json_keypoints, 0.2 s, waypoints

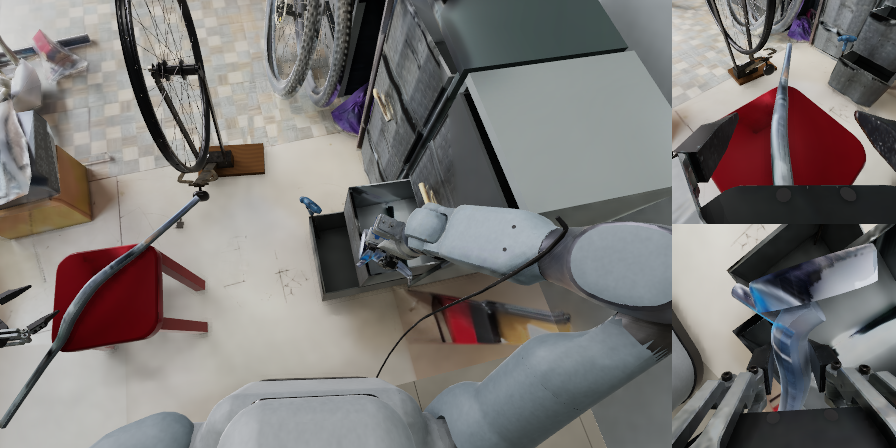R 369 -184 401, 5 13 -99, 92 -39 0, 31. L 265 604 491, 68 -55 -49, -56 -82 13, 101. Camera 151 4 1300, 33 -7 -94, -3 -100 6
{"right": {"points": [362.5, -199.7, 519.6, 344.9, -174.2, 400.9, 392.3, -194.2, 400.7]}, "left": {"points": [182.8, 669.6, 549.8, 230.6, 554.6, 499.2, 298.6, 653.6, 483.5]}}

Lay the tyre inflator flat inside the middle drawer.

{"right": {"points": [362.4, -199.5, 519.6, 359.4, -180.3, 400.8, 377.8, -188.0, 400.8]}, "left": {"points": [182.8, 669.5, 549.9, 230.5, 554.3, 499.4, 298.6, 653.5, 483.4]}}
